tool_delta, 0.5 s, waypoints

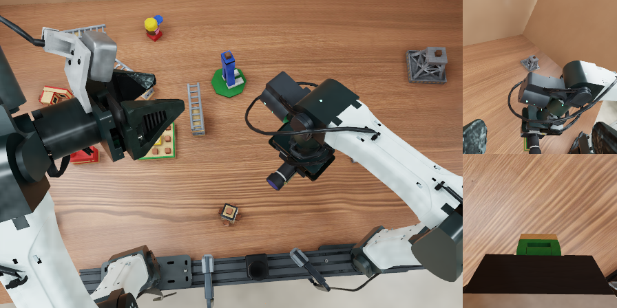R 131 731 222, 1 100 -2, 72 -2 -69, 72. L -93 404 208, 82 29 50, 58 -42 -70, 63. Camera 883, -1 95 31, 100 1 0

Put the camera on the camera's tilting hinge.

R468383544503501491484 L499498501500499499501
